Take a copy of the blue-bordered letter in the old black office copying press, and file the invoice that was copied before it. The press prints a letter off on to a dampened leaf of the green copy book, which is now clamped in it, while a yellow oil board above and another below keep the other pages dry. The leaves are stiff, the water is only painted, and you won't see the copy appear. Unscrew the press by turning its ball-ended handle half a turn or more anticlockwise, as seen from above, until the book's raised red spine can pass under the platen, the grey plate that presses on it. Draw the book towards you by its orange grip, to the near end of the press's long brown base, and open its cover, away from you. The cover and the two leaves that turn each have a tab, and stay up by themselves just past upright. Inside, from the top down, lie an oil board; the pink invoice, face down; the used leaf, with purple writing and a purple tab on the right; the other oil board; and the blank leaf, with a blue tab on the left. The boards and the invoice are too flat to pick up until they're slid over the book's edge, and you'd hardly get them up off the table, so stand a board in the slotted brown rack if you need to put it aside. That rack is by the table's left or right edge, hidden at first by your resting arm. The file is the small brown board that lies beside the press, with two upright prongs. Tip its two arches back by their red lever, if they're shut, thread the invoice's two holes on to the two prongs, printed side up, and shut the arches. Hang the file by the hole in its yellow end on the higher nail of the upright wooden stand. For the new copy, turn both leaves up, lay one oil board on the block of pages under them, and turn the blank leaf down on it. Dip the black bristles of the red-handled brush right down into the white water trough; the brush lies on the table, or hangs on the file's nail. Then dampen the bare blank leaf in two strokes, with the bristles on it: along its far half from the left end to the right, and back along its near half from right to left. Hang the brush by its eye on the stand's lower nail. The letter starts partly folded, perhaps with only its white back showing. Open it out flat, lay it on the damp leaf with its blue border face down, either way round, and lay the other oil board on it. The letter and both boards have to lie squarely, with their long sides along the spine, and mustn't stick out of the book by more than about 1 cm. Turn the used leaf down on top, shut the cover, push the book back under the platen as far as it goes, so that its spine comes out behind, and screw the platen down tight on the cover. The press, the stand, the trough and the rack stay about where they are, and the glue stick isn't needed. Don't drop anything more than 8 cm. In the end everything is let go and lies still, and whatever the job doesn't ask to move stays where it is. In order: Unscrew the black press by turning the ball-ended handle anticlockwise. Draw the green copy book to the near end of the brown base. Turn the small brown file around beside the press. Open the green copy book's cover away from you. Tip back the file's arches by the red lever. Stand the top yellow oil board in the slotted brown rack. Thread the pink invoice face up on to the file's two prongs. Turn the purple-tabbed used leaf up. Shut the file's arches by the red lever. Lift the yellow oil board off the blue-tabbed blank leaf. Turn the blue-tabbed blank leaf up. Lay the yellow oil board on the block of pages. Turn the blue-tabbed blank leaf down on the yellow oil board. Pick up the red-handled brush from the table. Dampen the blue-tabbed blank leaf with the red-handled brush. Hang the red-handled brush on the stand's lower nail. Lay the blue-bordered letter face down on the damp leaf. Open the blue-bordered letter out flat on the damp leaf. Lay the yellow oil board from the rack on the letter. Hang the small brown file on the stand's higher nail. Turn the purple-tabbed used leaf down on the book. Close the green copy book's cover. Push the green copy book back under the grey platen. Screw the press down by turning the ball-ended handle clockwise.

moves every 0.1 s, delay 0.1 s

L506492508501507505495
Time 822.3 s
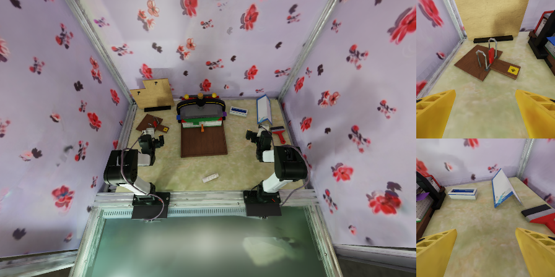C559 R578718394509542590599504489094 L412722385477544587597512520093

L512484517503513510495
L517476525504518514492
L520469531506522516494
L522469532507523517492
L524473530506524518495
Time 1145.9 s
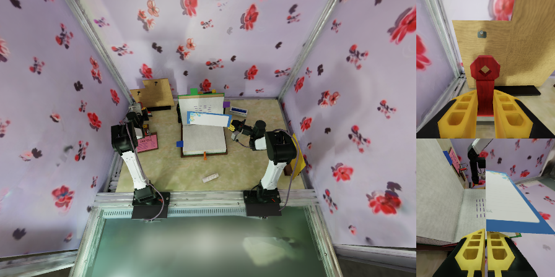C559 R526698390408498540508401513001 L388714438489513598599499511020

R484527502508492491500 L499495501
R486523502507492492500 L500496501
R487521501505493494500 L500498501
R488518500504493495500
R489516500503493496500
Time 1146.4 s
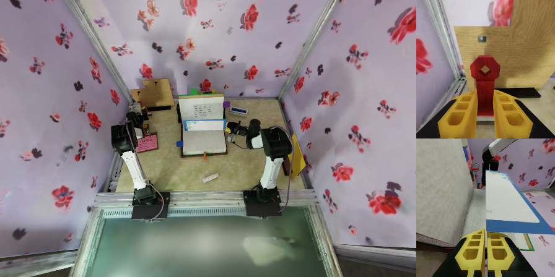C559 R522706392406504535497400503001 L388713438489511599599500511020

R490514500502494496500
R490513500502494497500
R490514499501494497500
R491513499500494497500
R492510498499494498500
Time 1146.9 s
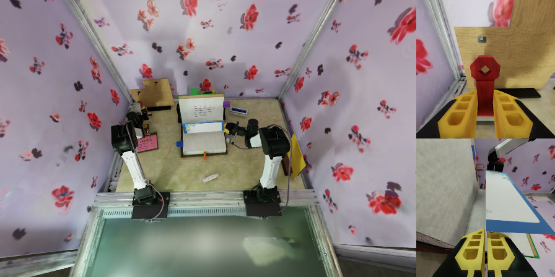C559 R521710393406506533493400499001 L388713438489511599599500511020

R493507498499495499500
R493506498499495500500
R493506498499495500500
R493506498499495500500
R494504498499495500500
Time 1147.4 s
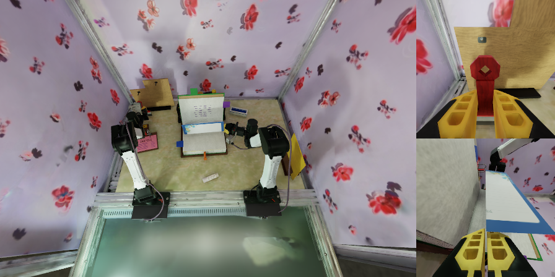C559 R521711393406507533492400498001 L388713438489511599599500511020

R494504498499495500500
R494504498499495500500
R494504498499495500500
R494504498499495500500
R494504498498495500500
R494504498498495500500
R494504498498495500500
R494503498498495500500
R494503498499495500500
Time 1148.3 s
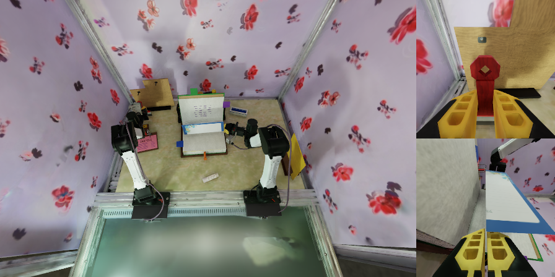C559 R521711393406508533491400498001 L388713438489511599599500511020

R494503498499495500500
R494503498499495501500
R494503497499495501500
R494503498499495501500
R494502498499495501500
R494502497499495501500
R494502497499495501500
R494502498499495501500
R494502498499495501500
R494502497499495501500
R494502497499495501500
R494502497499495501500
R494502498499495501500 L499495505500499500490
R494502498499495501500 L497490511
R494502498499496500500 L496486515500497500490
R495501498499497500500 L496487516499497500490
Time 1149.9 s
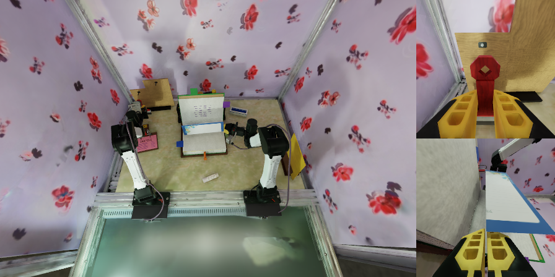C559 R520712393405508532491400499001 L388710440488508599599501512020

R495501498499497500500 L496492514497496499490
R496501498499497500500 L496495514496496499490
R496501498499497500500 L496502509495497499490
R496501498499497500500 L497508504495498499490
R496501498499497500500 L498512499495499498490
